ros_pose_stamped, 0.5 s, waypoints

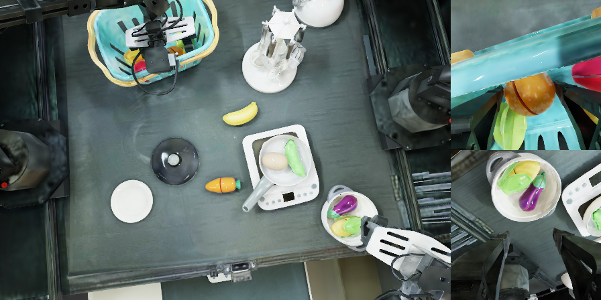R -241 -267 153, 24 1 -97, 47 87 12, 50. L 207 87 34, -19 -9 -98, -1 100 -9, 59. Camera -132 11 712, 14 -2 -99, -14 -99 0
right_pose: {position: {x: -0.2407, y: -0.2673, z: 0.1526}, orientation: {x: 0.250, y: 0.961, z: 0.034, w: 0.116}}
right_gripper: {position: 0.0501}
left_pose: {position: {x: 0.2069, y: 0.0875, z: 0.0344}, orientation: {x: 0.001, y: -0.994, z: 0.045, w: 0.097}}
left_gripper: {position: 0.0587}

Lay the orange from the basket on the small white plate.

right_pose: {position: {x: -0.2380, y: -0.2678, z: 0.1440}, orientation: {x: 0.251, y: 0.961, z: 0.034, w: 0.115}}
left_pose: {position: {x: 0.2116, y: 0.0867, z: 0.0495}, orientation: {x: 0.005, y: -0.994, z: 0.050, w: 0.092}}
left_gripper: {position: 0.0177}
